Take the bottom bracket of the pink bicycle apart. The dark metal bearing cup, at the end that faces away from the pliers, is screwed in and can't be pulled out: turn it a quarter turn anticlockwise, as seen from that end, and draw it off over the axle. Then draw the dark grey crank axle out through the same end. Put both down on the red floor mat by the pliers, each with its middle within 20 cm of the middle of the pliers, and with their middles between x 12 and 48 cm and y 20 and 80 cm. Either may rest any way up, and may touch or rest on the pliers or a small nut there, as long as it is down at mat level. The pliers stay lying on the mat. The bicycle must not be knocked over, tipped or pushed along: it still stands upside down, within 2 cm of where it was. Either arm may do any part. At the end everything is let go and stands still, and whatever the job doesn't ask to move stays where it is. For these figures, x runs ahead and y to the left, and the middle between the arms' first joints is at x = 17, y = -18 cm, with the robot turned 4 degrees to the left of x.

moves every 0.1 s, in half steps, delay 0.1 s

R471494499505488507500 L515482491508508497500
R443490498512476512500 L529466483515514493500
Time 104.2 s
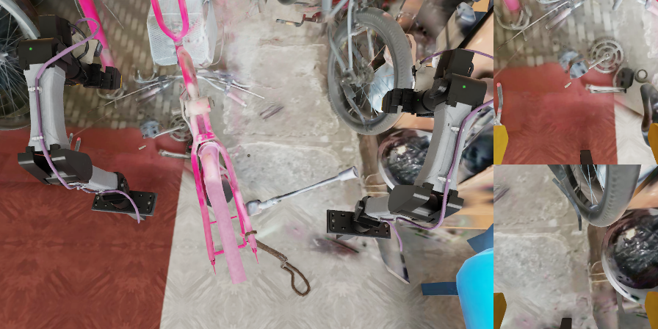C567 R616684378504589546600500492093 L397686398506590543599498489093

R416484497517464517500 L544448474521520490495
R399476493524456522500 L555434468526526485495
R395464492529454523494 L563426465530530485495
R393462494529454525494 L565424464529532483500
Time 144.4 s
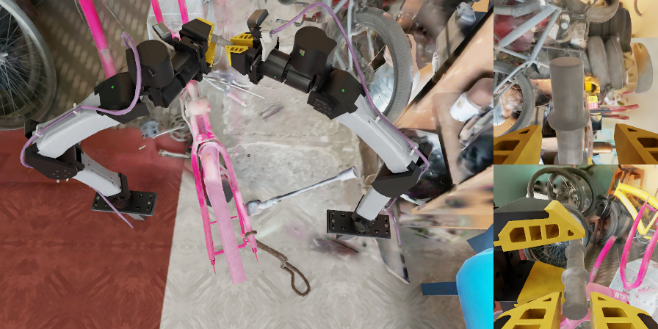C567 R492626378413503550550500587016 L484626384549502587504400500046

L494494499501500494460
L494488499501500492475
L494490499501500494485
L494490499501500496485
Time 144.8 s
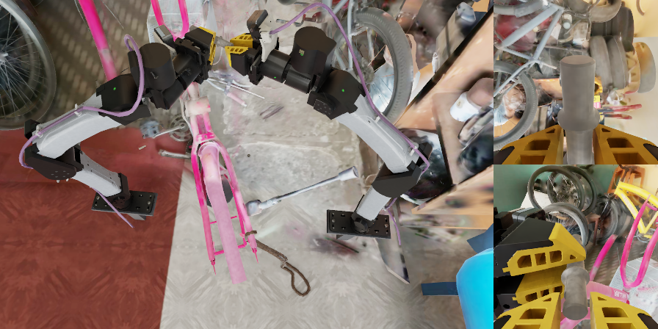C567 R492627378413504550550499587016 L485627384549502587504400500016

L494490499501500496485
L494490499
L494490499
L494490499
L494490499
L494492499
L494492499
L494492499
L496494499
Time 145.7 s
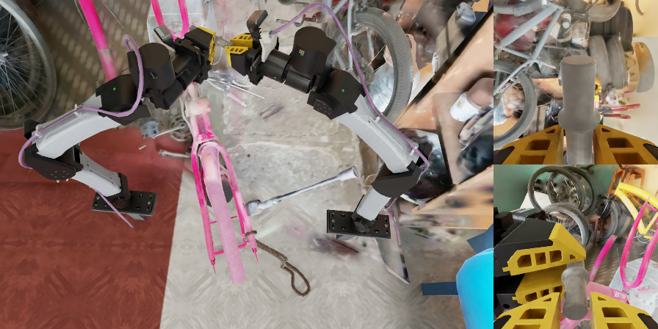C567 R492626377413503549549499587016 L484627384550501587503400500016

L496494501
L496494501
L496494501
L496494501
L496494501
L496496501
L498496498
L498496500
L498496500
L498496500
hold
L498496500
L498496500
L498496500
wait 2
R500500500498500502540
R500502500498500502540
R500506500500500498535
R496524503498500490506 L509506503
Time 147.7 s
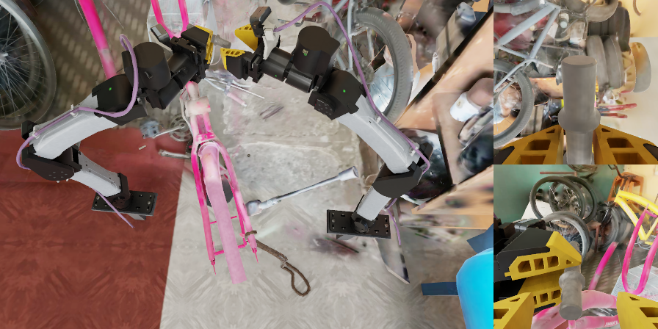C567 R493622377413498549549501587055 L483625383550500587502400499016

R491536506496500487500 L513510504
R489540506496500487500 L515510503
R489538506496500487500 L513510504
R489536508496500487500 L513510504
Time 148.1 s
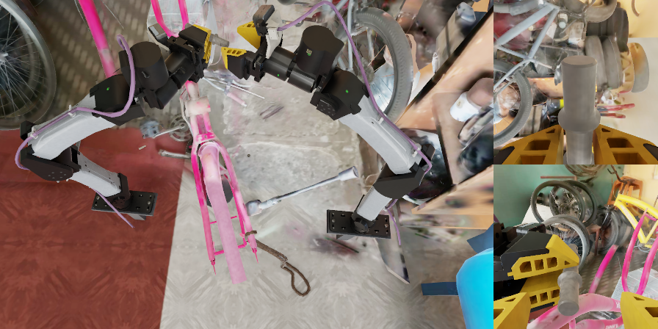C567 R493621376413497549549501587059 L482625383550500587501400499016

R500536500496500489500 L482510511
R513532494499500492500 L451508519
R522526488 L426506519498500502490
R533508480 L405504515497500509490
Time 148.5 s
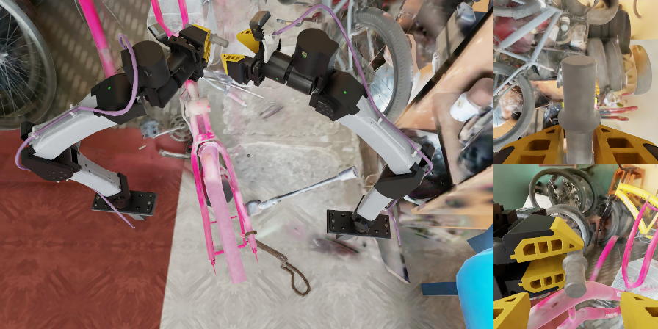C567 R493628376413504549549501587059 L480626386548501588502400500016

R540484475505500505500 L403504503495502515490
R542478474507500507500 L411518500492502524490
R539480477507500507500 L417532501489502532490
R533486482507500507500 L419536500486502537490
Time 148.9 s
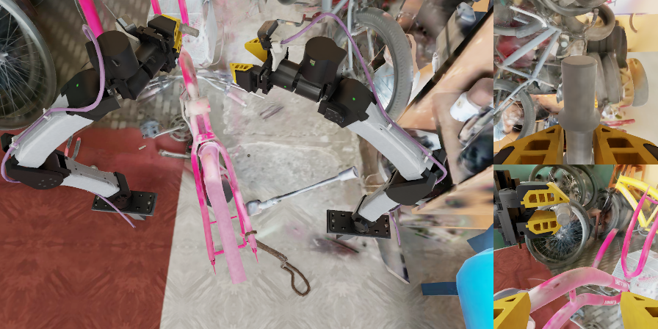C567 R499630373413506549549501587059 L463624390542503590506400501016

R528488487507500507500 L416530499486502537490
R526488487507500507500 L410528494486502537490
R528484487507500507500 L407532490486502537490
R528482487507500507500 L410536487486504535490
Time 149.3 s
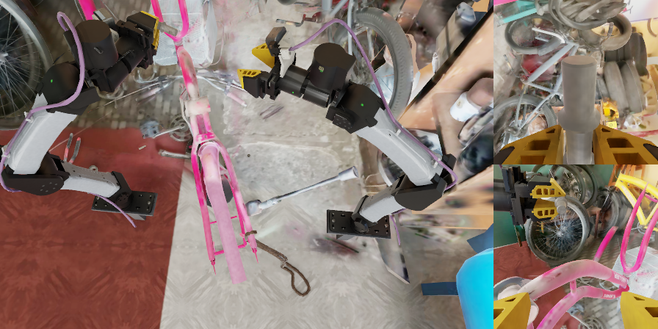C567 R502631371413507549549501587059 L451626393537512592518402505016

R528480489508500509500 L415544489484506535490
R527484489507500507500 L419550488482508536490
R525486492505500507500 L427554487482510534490
R519484495505500507500 L434562483479512532490
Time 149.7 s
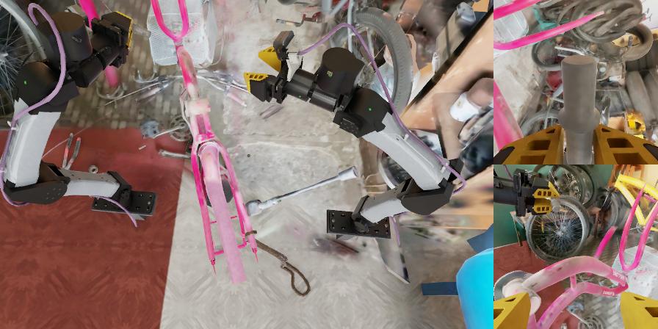C567 R506631368413506549550501587059 L433631396528524593534407514016

R514484498505500507500 L440566482479516530490
R508484499505500507500 L446570481479516530490
R506486501505500507500 L456582483477520529490
R506486501505500507500 L465594486474522527490
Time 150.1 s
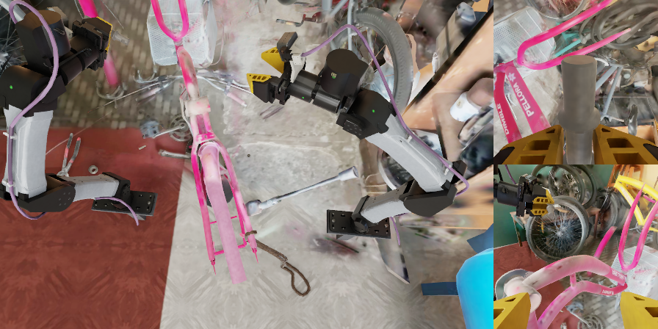C567 R506631368413506550550501587059 L420637396522534592546413521016

R506484501505500507500 L469596487472522525490
R506482499505500507500 L473596486474524523490
R506484497505498505500 L475594486475524521490
R504490497 L475592484475524521490
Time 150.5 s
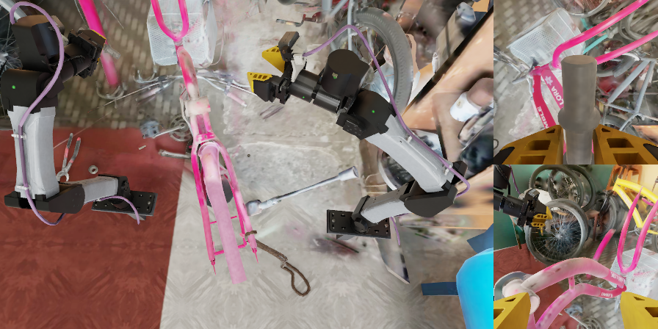C567 R507630368413503550550501587059 L411650398519547586556423530016

L475590484477522520490
R498504500 L473588484477522518490
R496506499 L473590486477520518490
R496506501 L473590486476520516490
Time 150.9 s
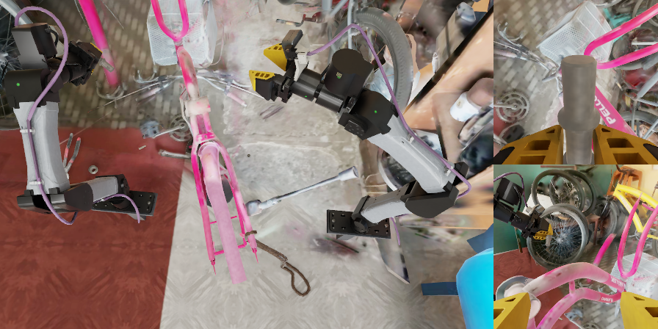C567 R508629368413501549549500587059 L402662398515558580566433535016

R498506500 L474592488476520516490
R496506501 L472592489476518514490
R498506500 L470594491474518515490
R498506502 L470594493474518515490
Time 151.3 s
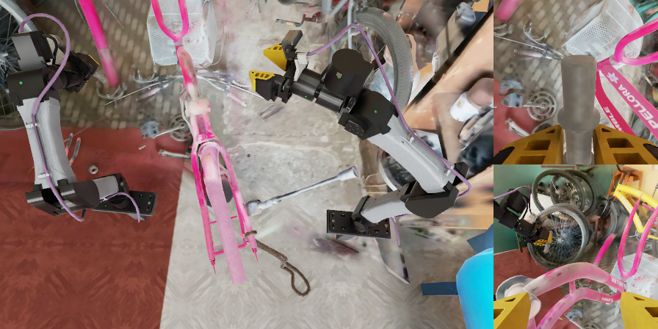C567 R508629368413501549549500587059 L396672398512565575573443538016

R498506500 L471594495474518515490
R498506500 L469594495476516514490
R498506500 L465592496476514514490
R498504500 L461588499478512516490
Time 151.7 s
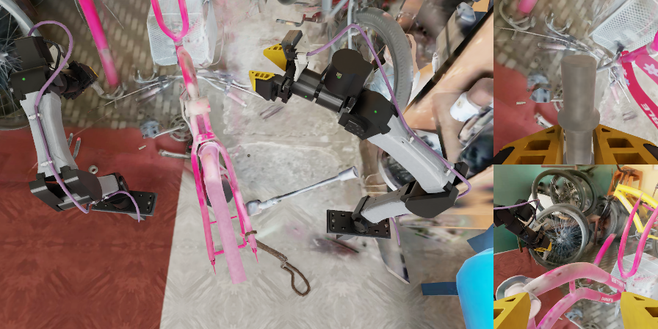C567 R508629368413501549549500587059 L389685399509575566580455540016

R498504500 L458586501480510516490
R498504500 L454588502480508516490
R498504500 L453588500480508516490
R498504500 L453590498480506516490
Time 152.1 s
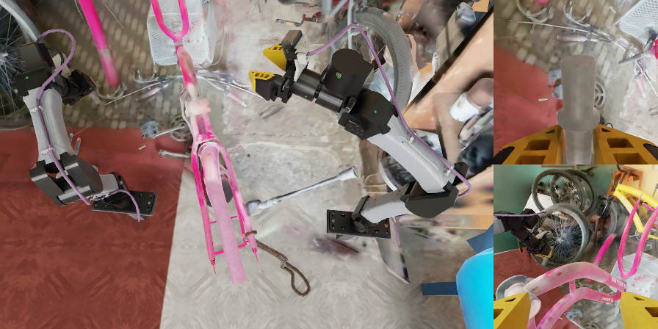C567 R508629368413501549549500587059 L382697400505581558584465541016

R498504500 L455592496480506514490
R498504500 L455590496480506512490
R498504500 L457592496477504510490
L456594494477504510490
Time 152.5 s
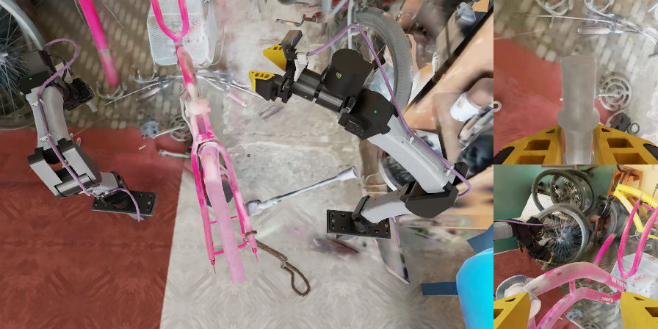C567 R508629368413501549549500587059 L375709400500586551587476542016

R498504500 L459594489477504508490
L461594487477502506490
L461596487478502504490
L465596484478500502490
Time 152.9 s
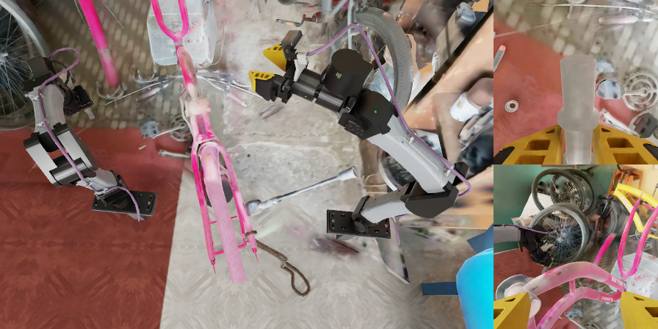C567 R508629368413502549549500587059 L368722401496591542589484542016

L466598482476500500490
L468598479476500500490
L472596479475500498490
L473600472475498496490
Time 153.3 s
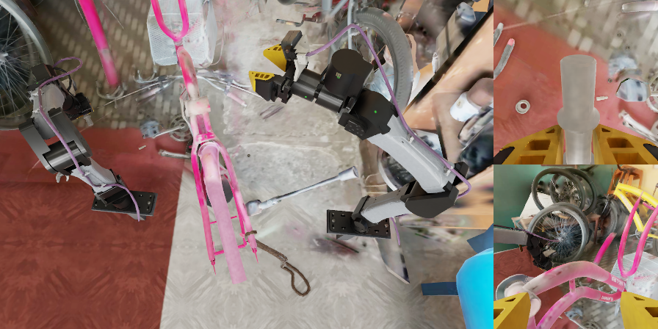C567 R508629368413502549549500587059 L362735402494594534589490543016

L475602472475498494490
L478600469474496492490
L480602467474496490490
L482600465474496490490
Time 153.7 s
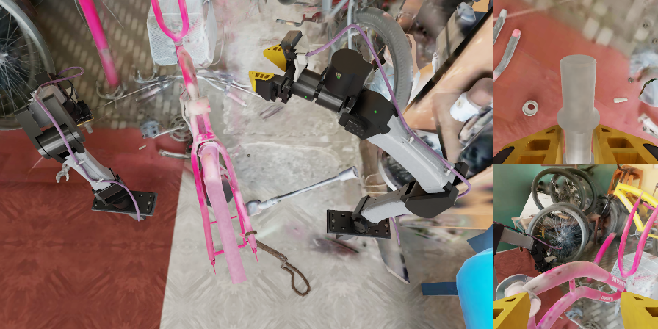C567 R508629368413502549549500587059 L356749402494596526589493545016

L484598464474496490490
L484596464472496491490
L482594467472496491490
L479588471474496490490
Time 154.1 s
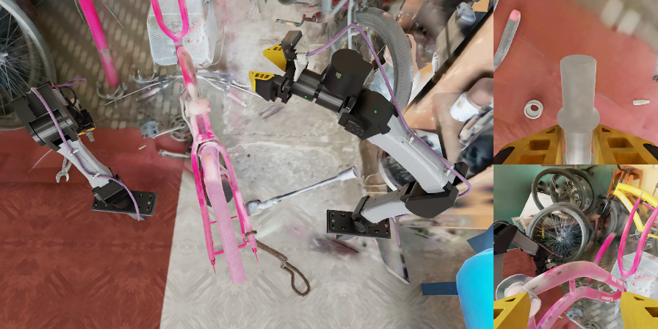C567 R508629368413502549549500587059 L351766399497599514588496547016

L479586475476496492490
L483586473478496492490
L489586470478496492490
L496592468480496491490
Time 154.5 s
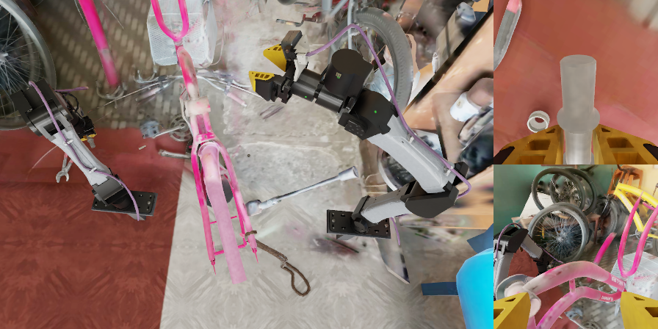C567 R508629368413502549549500587059 L347777400498600508587498549016

L501592469482498491490
L507586470484498491490
L509562470486498492490
L511552470486498492490
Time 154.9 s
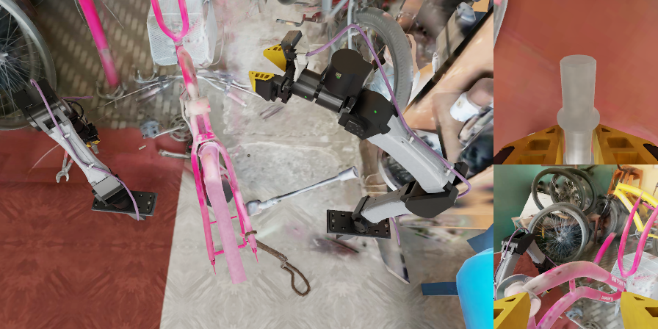C567 R508629368413502549549500587059 L345791399499600504587499549016

L513546469488498492490
L515550469488498492490
L520548464486498490490
L520542462486498490490
